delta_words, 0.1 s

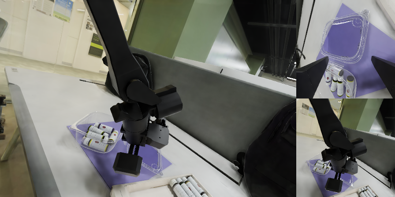R 47 247 387, 22 79 57, 3 58 -82, 86. Camera 318, 8 23 97, 94 -34 0

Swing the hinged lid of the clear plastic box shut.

R right 3 down 12 away 9 tipaway 0
